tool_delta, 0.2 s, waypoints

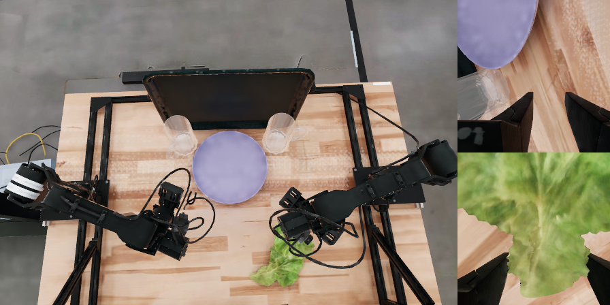R 217 906 84, 3 100 1, -76 1 65, 58. L -177 900 130, 20 81 55, -32 59 -74, 25. Camera 1003, -1 95 30, 100 1 0

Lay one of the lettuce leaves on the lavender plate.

R493562505500500513497 L448507475500502501501
